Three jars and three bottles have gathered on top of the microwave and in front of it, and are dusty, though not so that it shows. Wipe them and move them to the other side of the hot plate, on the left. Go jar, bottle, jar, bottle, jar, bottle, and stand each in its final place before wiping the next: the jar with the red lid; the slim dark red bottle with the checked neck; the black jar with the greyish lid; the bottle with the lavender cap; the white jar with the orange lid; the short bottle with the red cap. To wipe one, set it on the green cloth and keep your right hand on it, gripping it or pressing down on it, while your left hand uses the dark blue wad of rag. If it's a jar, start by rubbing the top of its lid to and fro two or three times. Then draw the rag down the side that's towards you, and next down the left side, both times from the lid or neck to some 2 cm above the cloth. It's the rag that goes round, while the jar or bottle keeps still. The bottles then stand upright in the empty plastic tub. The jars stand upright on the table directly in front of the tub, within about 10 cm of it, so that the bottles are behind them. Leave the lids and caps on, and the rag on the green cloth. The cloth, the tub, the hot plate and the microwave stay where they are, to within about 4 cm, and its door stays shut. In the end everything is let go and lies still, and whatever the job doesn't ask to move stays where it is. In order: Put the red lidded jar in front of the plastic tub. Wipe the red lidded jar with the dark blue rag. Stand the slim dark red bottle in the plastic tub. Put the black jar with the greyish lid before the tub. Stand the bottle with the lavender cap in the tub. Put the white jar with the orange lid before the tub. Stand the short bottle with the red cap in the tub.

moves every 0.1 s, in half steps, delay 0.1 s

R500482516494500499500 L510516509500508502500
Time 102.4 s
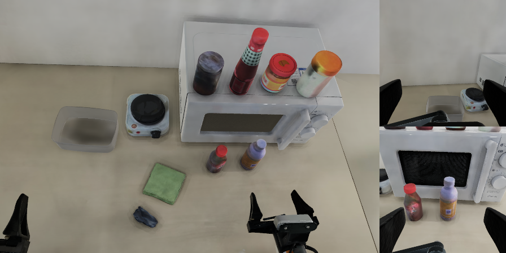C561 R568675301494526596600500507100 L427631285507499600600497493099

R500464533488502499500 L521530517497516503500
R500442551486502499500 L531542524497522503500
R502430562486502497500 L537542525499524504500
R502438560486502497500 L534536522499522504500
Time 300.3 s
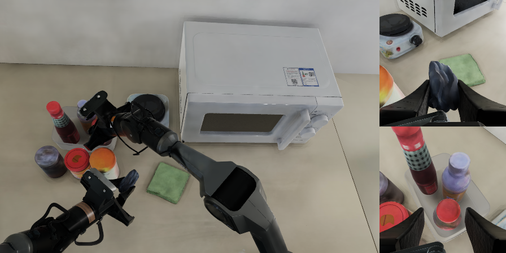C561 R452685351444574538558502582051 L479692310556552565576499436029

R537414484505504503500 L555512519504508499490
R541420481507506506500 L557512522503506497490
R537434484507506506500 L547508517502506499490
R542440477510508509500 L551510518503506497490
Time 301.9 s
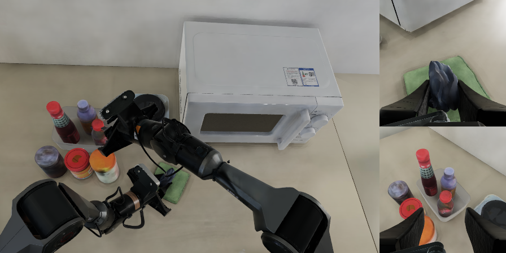C561 R467660339440563550565502576051 L503714321563551559569500427029

L504494499503500497535
L504492499503500497535
L504492499503500497528
L504494499501500496508
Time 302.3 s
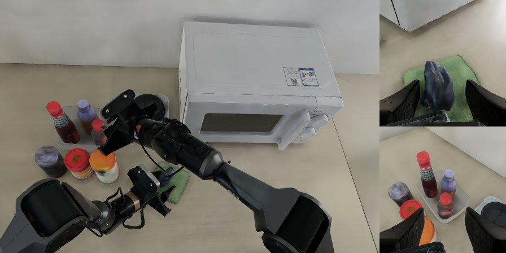C561 R467660339440562550565502576051 L503714321563550559569500427058

L503496497
hold
hold
hold
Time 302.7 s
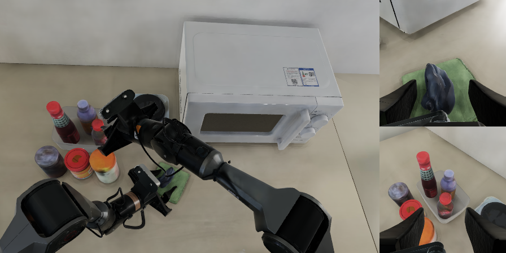C561 R467660339440562550565501576051 L504714321564549559569499427062

hold
L495474497
L491444494
L485430486
L479438483
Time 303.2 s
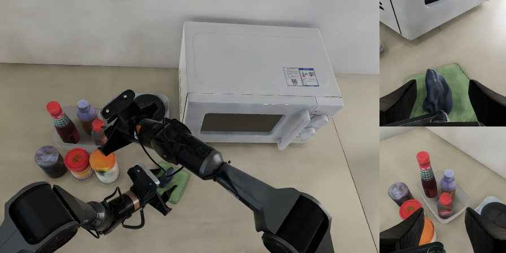C561 R467660339440562550565501576051 L503708320564548560568499427062

L478452480
L479464483
L485476486
L486482489
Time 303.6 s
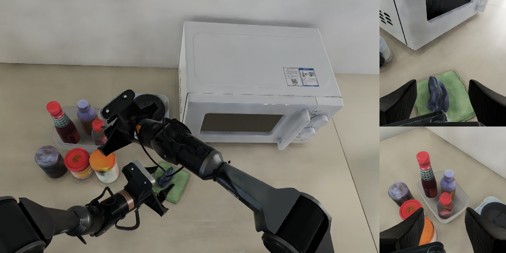C561 R467660339440562550565501576051 L501699318565548560568499427062

L486484489
L486484489
L486486489
L488488491
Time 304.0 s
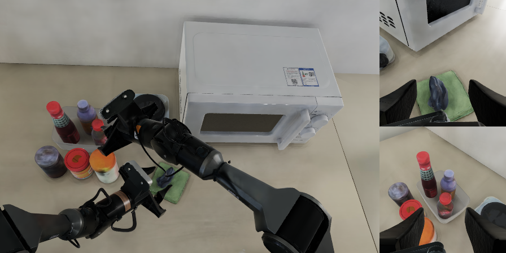C561 R467660339440562550565501576051 L499696316564548560568499427062

L488488491
L490488491
L491492494
L493498496
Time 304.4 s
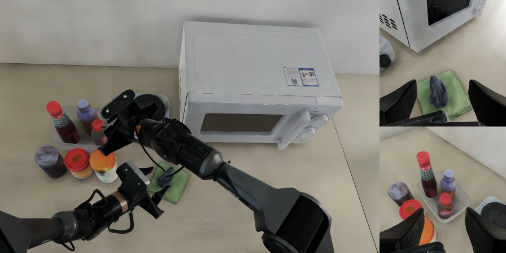C561 R467660339440562550565501576051 L498694315564548560568498427062

L495500497
L497500497
L496500499
L497500497
hold
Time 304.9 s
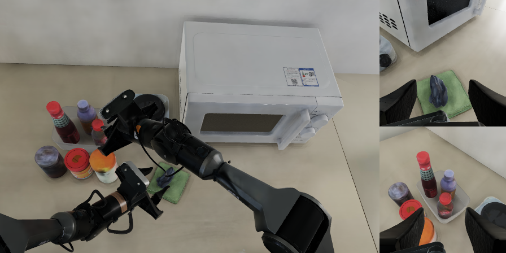C561 R467660339440562550565501576051 L498694315564548559568498427062

hold
hold
hold
hold
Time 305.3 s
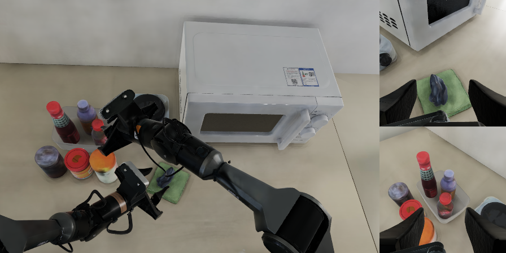C561 R467660339440562550565501576051 L497694315564549559568498427062

hold
hold
hold
hold
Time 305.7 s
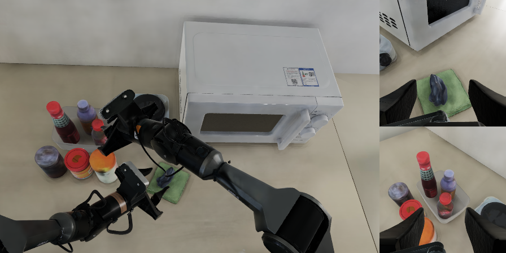C561 R467660339440562550565501576051 L497694315564549559568498427062

hold
hold
hold
hold
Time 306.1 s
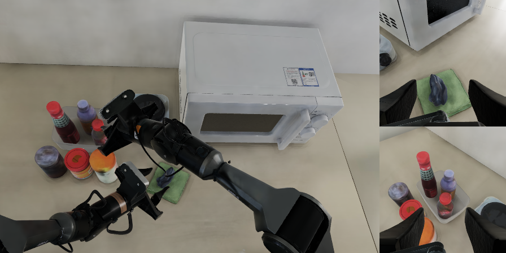C561 R467660339440562550565501576051 L497694315564549559568498427062

hold
hold
